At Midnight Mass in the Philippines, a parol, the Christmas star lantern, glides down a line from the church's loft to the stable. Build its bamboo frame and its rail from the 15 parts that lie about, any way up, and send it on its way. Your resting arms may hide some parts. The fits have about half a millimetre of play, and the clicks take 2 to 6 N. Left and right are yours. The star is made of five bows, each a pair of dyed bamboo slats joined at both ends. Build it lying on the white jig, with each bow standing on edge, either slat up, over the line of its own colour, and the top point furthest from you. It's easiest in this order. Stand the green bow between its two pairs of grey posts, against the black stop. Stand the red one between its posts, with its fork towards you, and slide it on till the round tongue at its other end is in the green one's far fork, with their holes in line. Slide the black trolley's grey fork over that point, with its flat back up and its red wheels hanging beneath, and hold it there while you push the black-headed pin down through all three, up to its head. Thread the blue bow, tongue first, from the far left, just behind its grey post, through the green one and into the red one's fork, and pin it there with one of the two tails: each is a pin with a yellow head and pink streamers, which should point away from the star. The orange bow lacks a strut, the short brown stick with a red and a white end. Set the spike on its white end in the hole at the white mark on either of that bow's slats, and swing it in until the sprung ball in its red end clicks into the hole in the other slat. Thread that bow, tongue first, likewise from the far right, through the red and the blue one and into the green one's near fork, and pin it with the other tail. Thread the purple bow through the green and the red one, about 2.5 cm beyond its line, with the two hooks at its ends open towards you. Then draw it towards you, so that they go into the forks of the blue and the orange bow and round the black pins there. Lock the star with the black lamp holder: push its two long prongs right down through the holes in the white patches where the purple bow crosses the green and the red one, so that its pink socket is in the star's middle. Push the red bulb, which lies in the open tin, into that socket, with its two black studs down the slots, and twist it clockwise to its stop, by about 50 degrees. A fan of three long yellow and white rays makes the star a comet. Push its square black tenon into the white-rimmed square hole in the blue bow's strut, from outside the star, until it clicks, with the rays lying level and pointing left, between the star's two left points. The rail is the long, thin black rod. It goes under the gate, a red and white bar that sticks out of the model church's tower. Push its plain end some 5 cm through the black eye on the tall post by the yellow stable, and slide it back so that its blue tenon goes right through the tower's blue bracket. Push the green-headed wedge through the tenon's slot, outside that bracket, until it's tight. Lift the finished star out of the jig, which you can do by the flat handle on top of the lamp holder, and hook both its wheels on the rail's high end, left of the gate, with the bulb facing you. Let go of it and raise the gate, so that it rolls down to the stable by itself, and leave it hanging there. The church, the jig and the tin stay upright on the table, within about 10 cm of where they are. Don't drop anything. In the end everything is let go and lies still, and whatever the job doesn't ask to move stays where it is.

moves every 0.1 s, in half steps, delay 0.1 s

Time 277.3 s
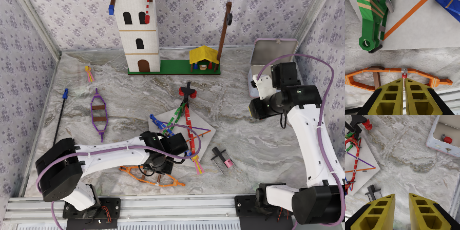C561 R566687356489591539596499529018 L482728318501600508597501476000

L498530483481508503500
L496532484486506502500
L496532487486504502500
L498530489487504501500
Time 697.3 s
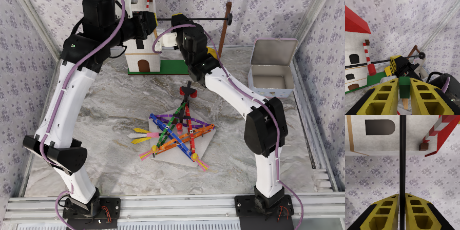C561 R497648427471500596500400500006 L481623396559531575579460454013

R499502490
R499494490
R500486492
R500482492
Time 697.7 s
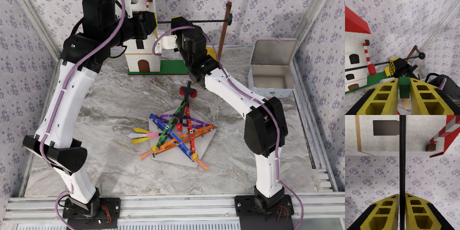C561 R496651427471502596499400502006 L481623396559531575579460454013

R502480493
R503480494
R506480495
R506480495
R504480496
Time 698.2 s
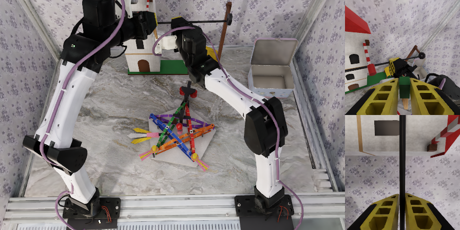C561 R496652427471502596499400502006 L481623396559531575579460454013

R503480494
R502482496
R501486499
R503490500
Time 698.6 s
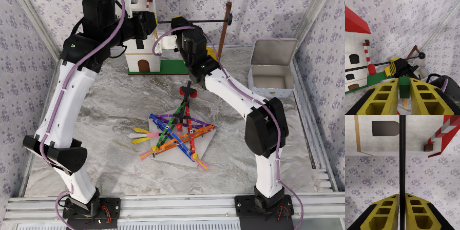C561 R497650426471501596500400501006 L481623396559531575579460454013

R500496500
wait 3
R500498500
R499496499
R499494499
R499492499
R501492499
R503492500
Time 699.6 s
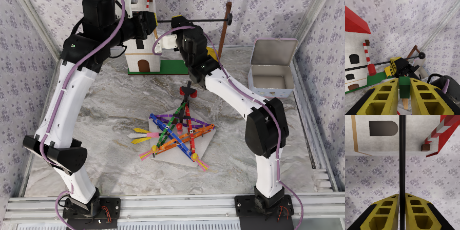C561 R497649426472500596500400500006 L481623396559531575579460454013

R503492500
R501496499
hold
hold
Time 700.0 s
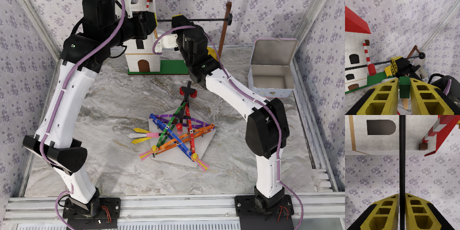C561 R497648426472499596500400499006 L481623396559531575579460454013

hold
R500504503
R500504503
R499504501
R499504501
R500504503
R500504503
R501504501
R501504501
R501504501
R501504501
hold
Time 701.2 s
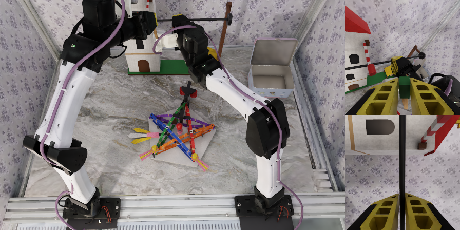C561 R497648426472500596500400499006 L481623396559531575579460454013

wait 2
R496500498
R496500498
R500500500
R503500500
R507500499
R510500499
